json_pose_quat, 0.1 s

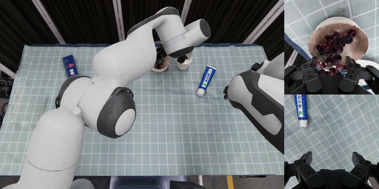R 404 -356 204, -1 0 -100, -46 -89 0, 84. L 687 -34 73, 18 49 -85, -95 31 -3, 62. Camera 156 1 867, 36 2 -93, 8 -100 0
{"right": {"position": [0.404, -0.356, 0.204], "rotation": [0.001, 0.972, -0.235, -0.003], "gripper": 0.084}, "left": {"position": [0.687, -0.034, 0.073], "rotation": [0.225, -0.570, 0.776, 0.148], "gripper": 0.062}}

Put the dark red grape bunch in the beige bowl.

{"right": {"rotation": [0.000, 0.972, -0.235, -0.003], "gripper": 0.085}, "left": {"position": [0.685, -0.040, 0.093], "rotation": [0.223, -0.568, 0.779, 0.146], "gripper": 0.064}}
